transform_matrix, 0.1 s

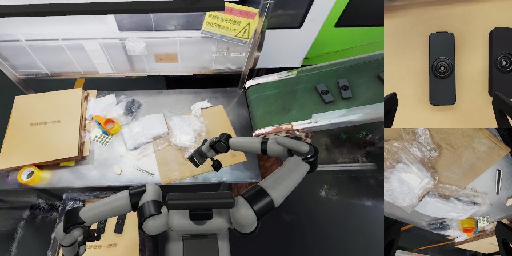R 316 -4 288, 30 34 -89, -75 66 0, 89. L 28 556 8, 52 -6 -85, -9 -100 1, 89. Camera -130 16 1290, 51 0 -86, -2 -100 -1
right matrix: -0.586 -0.752 0.302 0.316 -0.672 0.659 0.338 -0.004 -0.453 -0.005 -0.891 0.288; gripper: 0.089
left matrix: 0.850 -0.087 0.519 0.028 -0.068 -0.996 -0.055 0.556 0.522 0.012 -0.853 0.008; gripper: 0.089

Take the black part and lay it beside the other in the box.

right matrix: -0.585 -0.752 0.302 0.316 -0.673 0.659 0.337 -0.004 -0.453 -0.006 -0.891 0.288; gripper: 0.090
left matrix: 0.846 -0.079 0.528 0.030 -0.067 -0.997 -0.041 0.559 0.529 -0.001 -0.848 0.016; gripper: 0.090
